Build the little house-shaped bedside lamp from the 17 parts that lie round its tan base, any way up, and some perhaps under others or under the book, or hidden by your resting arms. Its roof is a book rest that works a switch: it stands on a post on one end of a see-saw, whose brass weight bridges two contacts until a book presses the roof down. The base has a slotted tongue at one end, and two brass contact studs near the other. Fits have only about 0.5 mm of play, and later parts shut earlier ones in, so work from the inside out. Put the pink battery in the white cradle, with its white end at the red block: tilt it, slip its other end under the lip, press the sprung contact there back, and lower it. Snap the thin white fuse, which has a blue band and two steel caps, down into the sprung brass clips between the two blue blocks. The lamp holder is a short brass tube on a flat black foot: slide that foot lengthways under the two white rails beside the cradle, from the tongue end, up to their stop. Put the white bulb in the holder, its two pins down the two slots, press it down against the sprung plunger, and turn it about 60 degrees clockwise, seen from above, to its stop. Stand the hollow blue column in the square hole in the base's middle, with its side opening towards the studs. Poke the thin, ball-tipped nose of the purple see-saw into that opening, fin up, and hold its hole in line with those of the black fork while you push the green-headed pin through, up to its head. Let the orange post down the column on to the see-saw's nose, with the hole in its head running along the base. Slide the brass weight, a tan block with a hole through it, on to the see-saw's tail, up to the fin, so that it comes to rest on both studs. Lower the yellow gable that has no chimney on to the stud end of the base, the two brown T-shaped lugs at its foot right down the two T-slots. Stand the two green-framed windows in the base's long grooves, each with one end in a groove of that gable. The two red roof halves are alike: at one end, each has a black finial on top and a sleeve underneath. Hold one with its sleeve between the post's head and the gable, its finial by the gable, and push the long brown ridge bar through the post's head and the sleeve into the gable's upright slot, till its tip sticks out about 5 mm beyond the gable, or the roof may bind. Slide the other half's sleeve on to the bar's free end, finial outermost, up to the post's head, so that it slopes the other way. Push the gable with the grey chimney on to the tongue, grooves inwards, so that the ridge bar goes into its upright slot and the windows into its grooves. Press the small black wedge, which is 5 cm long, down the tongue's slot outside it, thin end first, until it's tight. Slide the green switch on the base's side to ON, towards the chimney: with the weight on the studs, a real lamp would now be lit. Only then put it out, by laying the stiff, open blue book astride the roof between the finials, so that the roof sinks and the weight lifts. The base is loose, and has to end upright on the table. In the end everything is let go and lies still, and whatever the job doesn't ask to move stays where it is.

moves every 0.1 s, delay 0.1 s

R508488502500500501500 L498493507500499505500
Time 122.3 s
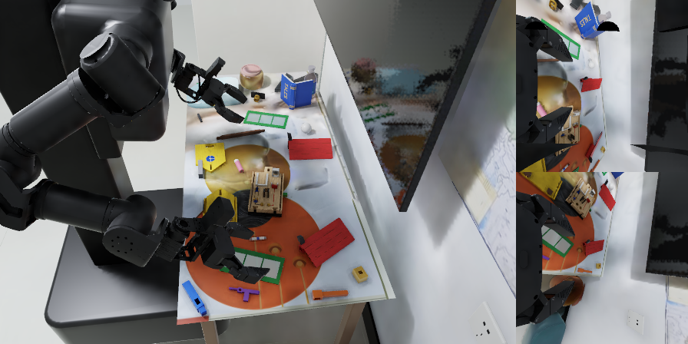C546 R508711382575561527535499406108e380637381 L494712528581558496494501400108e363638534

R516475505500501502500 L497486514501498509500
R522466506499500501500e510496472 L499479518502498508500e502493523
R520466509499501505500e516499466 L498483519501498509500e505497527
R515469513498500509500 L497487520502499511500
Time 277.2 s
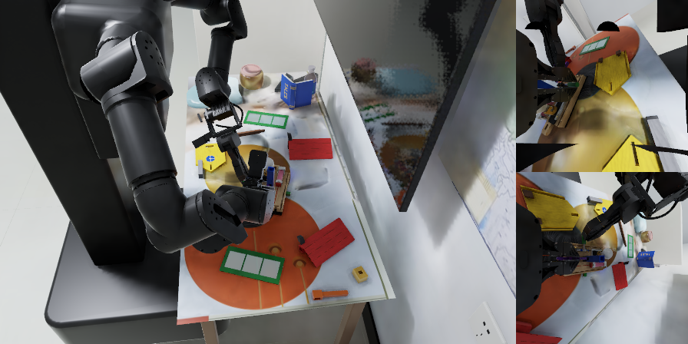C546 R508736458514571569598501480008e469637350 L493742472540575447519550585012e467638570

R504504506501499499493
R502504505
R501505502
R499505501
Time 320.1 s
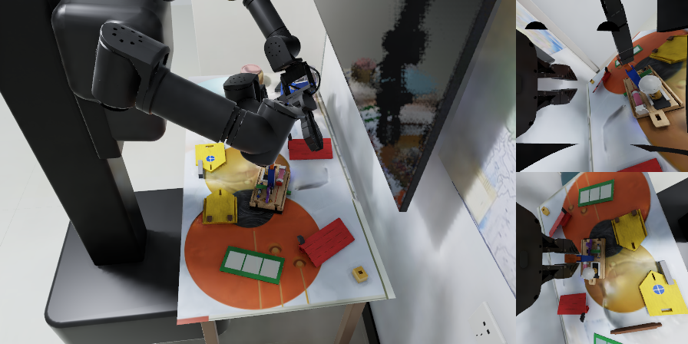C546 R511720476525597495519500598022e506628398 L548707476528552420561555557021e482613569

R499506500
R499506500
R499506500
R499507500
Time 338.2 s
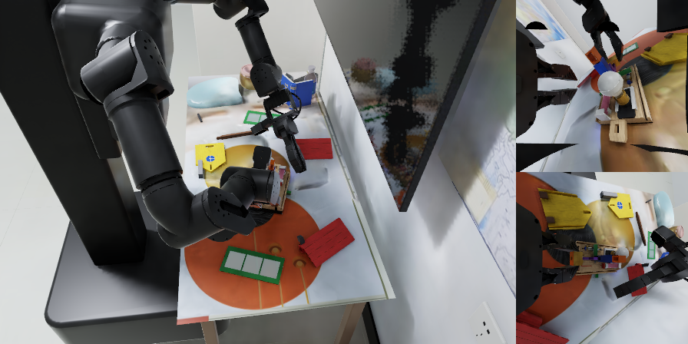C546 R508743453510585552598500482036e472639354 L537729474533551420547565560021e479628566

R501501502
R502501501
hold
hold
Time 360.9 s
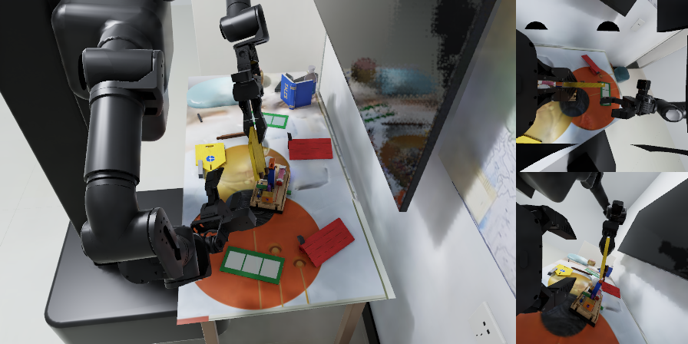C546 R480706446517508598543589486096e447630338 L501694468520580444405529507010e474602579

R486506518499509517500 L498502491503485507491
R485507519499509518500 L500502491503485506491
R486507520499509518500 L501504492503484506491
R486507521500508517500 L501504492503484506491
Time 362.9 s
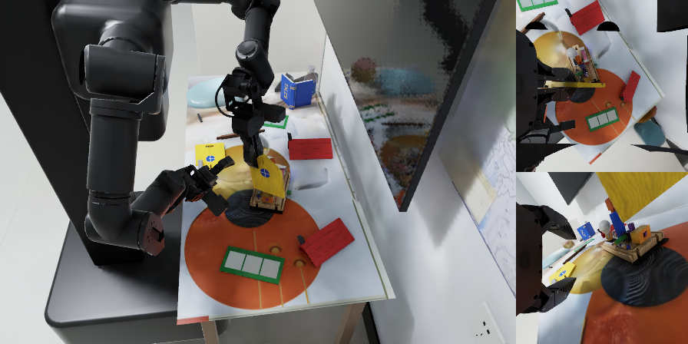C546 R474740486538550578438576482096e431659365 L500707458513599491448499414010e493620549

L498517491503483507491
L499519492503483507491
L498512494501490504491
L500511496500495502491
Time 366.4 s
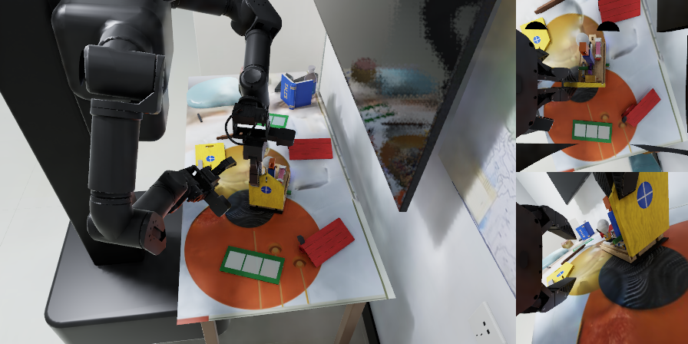C546 R475741486538550578437576482096e431660366 L500724455501600500480500402010e493628539

L500502502500499501491
hold
hold
hold
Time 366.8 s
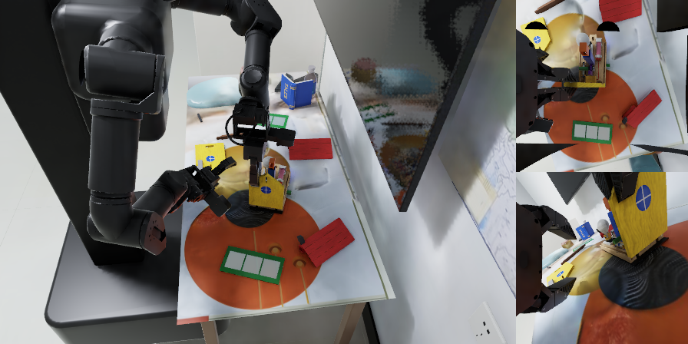C546 R475741486538550578437576482096e431660366 L499725456500600500481500402010e493629539

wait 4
L501500499
hold
L500501499
L500502499
L500503499
L499503499
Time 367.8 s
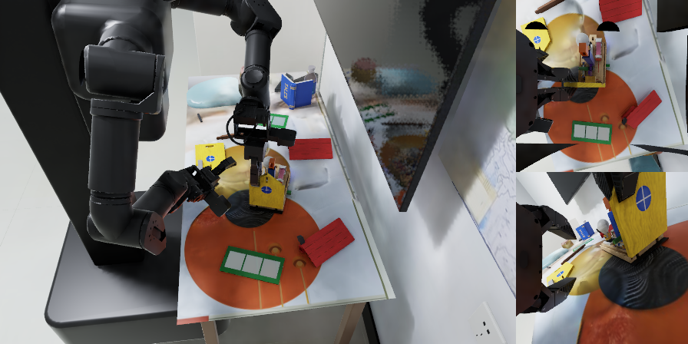C546 R475741486538550578437576482096e431660366 L500725456500600500481500402010e493629539

L499504499
L499504500
L499503500
L499502500
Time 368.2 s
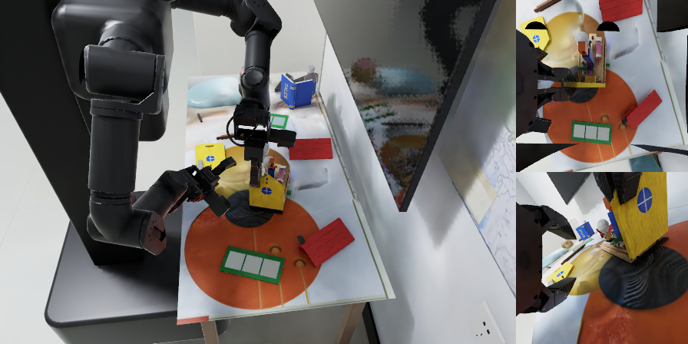C546 R475741486538550578437576482096e431660366 L500726455500600499481499402010e493629539

L499502500
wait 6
L500502500
L500504500
L500505500
L499504500
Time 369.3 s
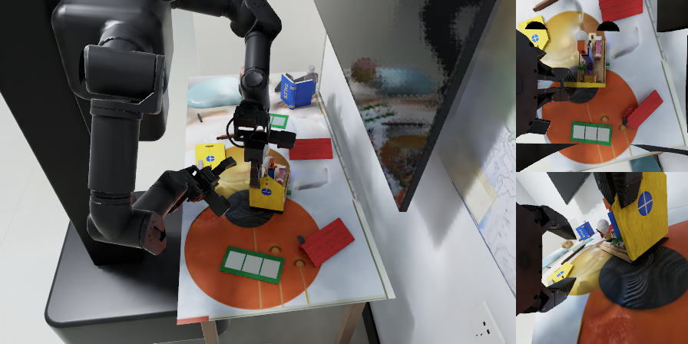C546 R475741486538550578437576482096e431660366 L500727455500600500481499402010e493630539

L499504500
L500504500
L500503500
L500502500
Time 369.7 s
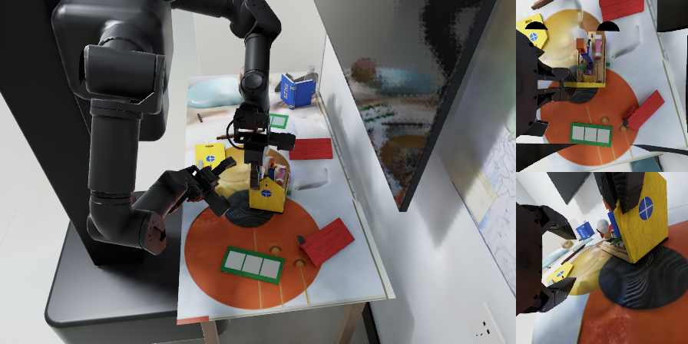C546 R475741486538550578437576482096e431660366 L500729455500600499481499402010e492631538

L500502500
L500502500e496507502
Le496506502
hold
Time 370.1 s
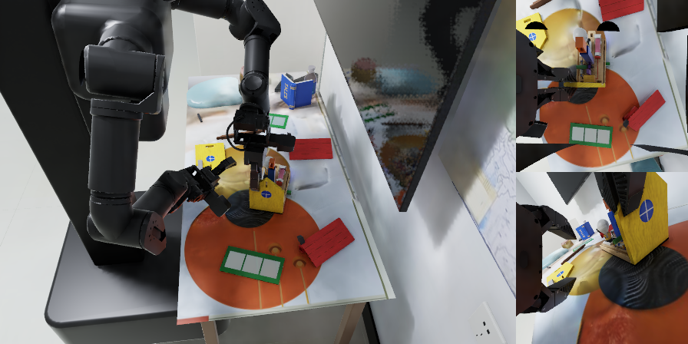C546 R475741486538550578437576482096e431660366 L500730455500600500481500402010e492632538

hold
hold
L500500500500500500515
L500500500500500500515
L500500500500500500512
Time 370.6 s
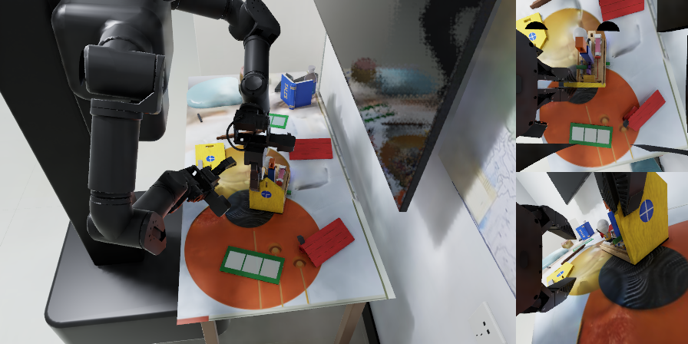C546 R475741486538550578437576482096e431660366 L500730455500600500481500402015e492632538

L500500500500500500505
hold
hold
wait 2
R496499486496498500511
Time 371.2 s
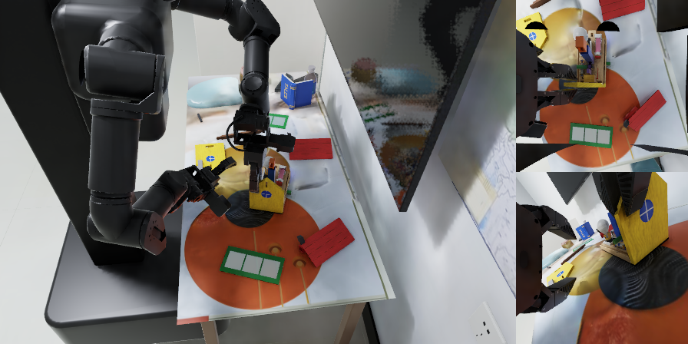C546 R475741486538550578437576482096e431660366 L500730455500600500481500402023e491632538

R492497471491495501511
R492497471492495501509
R499497472492495501505 L501496500
R504500467489494501500 L501492500
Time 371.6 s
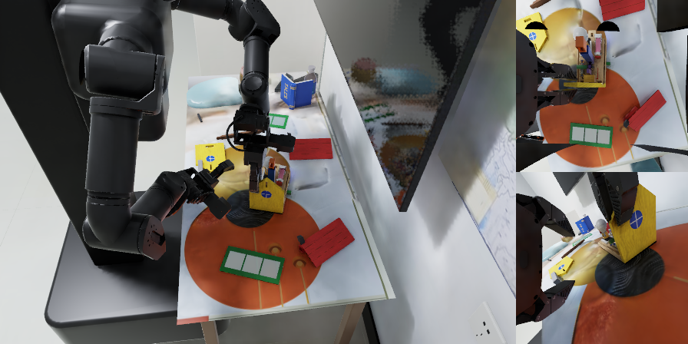C546 R472740477532558575438572470107e433655359 L500730455500600500481500402023e491632538

R510499469490495500500 L501491500
R512499471491494500500 L501487500
R513500468490493500500e509485484 L501483501
R514499470491495499500e506487487 L502484500
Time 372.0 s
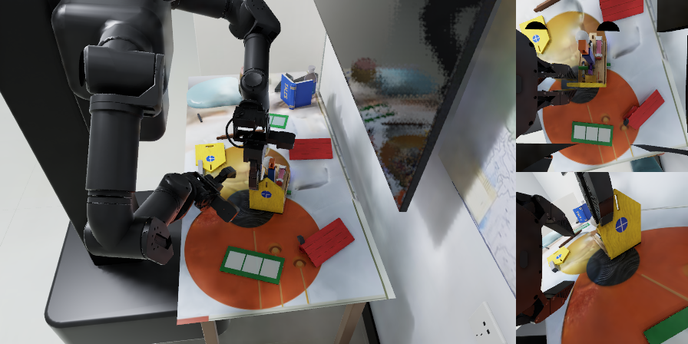C546 R475741465524569568440565454108e438649352 L499726455499600500481500402023e492631539

R513500471491495500500 L502479500
R511502468489493501500 L501473500
R515500471491495500500 L503474499
R515499472491495500500 L502487499
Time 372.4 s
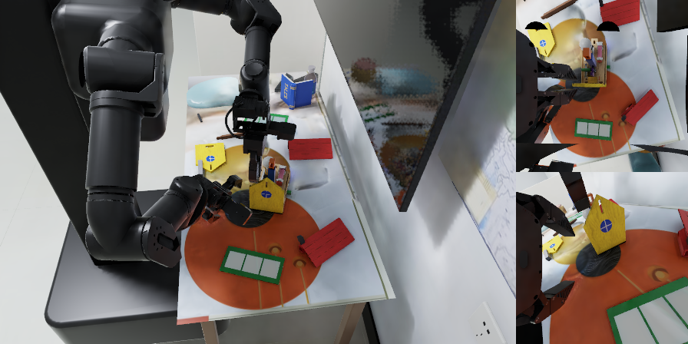C546 R479742452518579559444557441108e442644347 L499718456499600500481500402023e493628541

R514501469489493501500 L501496500
R517500472491494500500 Le505489499
R518500472491495500500 Le505488498
R516502468489494501500 L501499501
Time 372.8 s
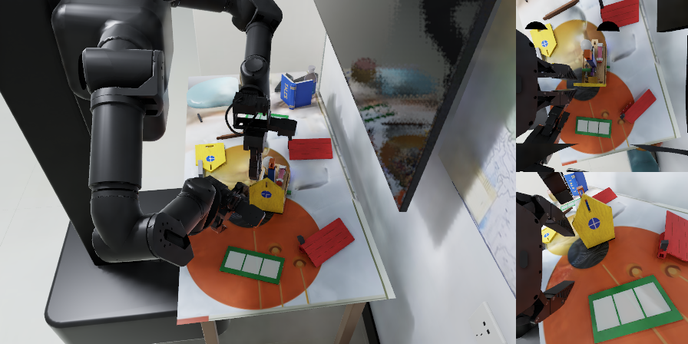C546 R484743439511587547449546427108e448639344 L500716455500600500481499402023e494625541

R517502471490494500500
R518502472491494500500e506495498
R518502469490494500500e506496498
R518502471490495500500
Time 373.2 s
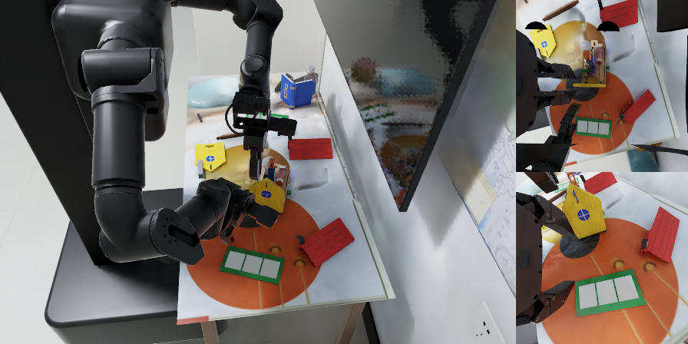C546 R489744429507593536455535418108e451636343 L500716456500600500481500402023e494624541

R518502471490495500500 Le503493498
R520502469490494500500 Le503493498
R519502471490495500500
R520503471490495500500
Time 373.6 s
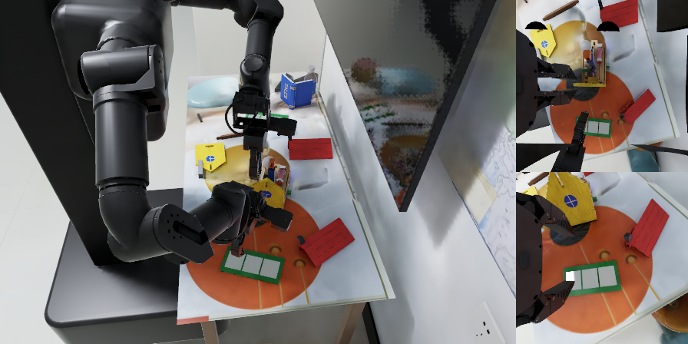C546 R497745415503598521462520410108e455635343 L500716456500600500481500402023e495622541

R519503472490494501500
R519503474491494501500
R513502486495497500500
R511503489496498500500
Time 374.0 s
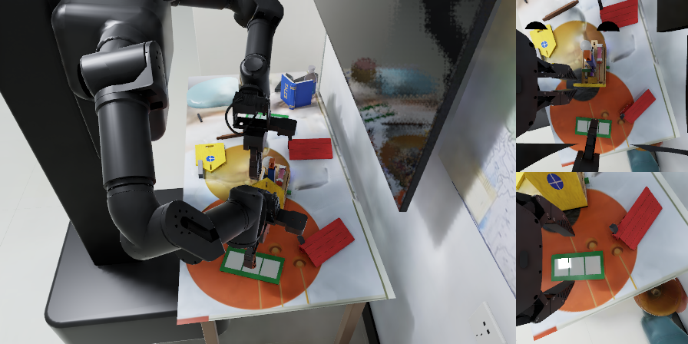C546 R503746406500599510468510406108e459635344 L500716456500600500481500402023e495622541

R510504489496497500500
R512503489496498500500
R509502492497498500500
R507502494497498500500
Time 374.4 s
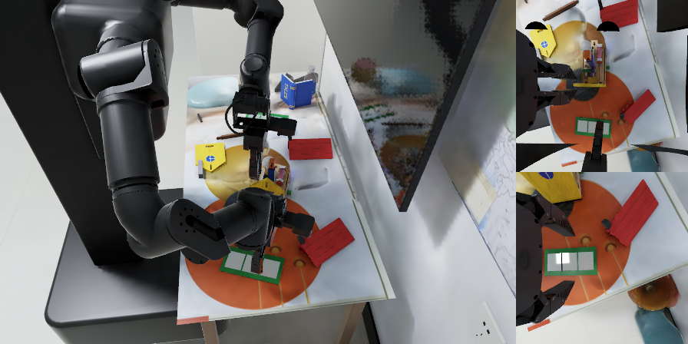C546 R506747402500600505471505404108e461636345 L500716456500600500481500402023e495622540

R506502494497498500500e500505504 Le502495499
R505502495 Le502495499
R505502495499500500500
R504502494498499500500
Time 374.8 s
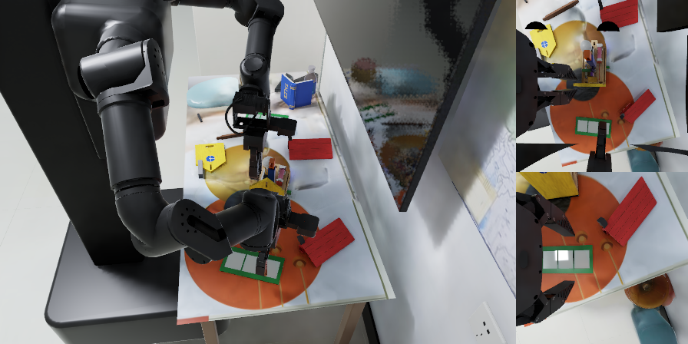C546 R509748400499600502473502404108e462637347 L500715456500600500481500402023e496621540

R505501496
R503501498
hold
hold
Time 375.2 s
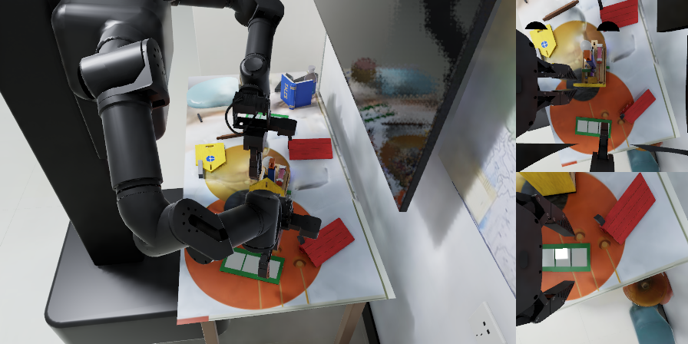C546 R510748398499600500474500403108e462638347 L500716456500600500481500402023e496621540

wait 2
R502507501499499500500
R503514502
R501516503
R500515501
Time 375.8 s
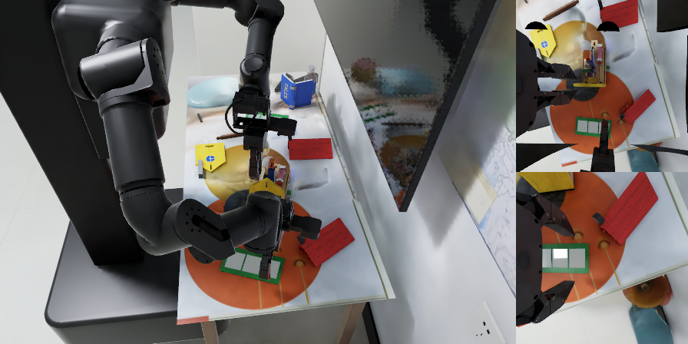C546 R511752399500600500475500403108e463640349 L500716456500600500481500402023e496621540

R500512500
R500510500
R500508499
R500507500
